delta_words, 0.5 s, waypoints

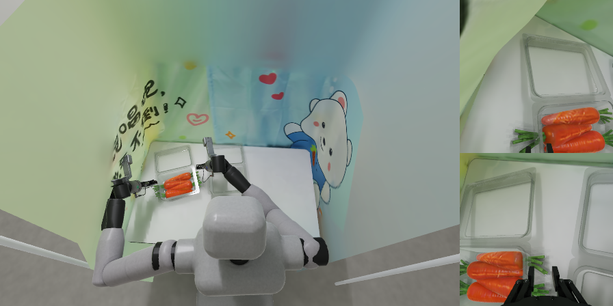R -155 1161 585, -41 85 33, 91 36 21, 25. L -402 1166 492, 25 86 44, 91 -37 20, 22. Camera 1259, 0 86 50, 100 0 0

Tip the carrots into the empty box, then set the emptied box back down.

R left 29 down 10 near 15 tipnear 4 ccw 5 tipright 4 close 1 L down 8 away 4 tipnear 3 ccw 1 open 1
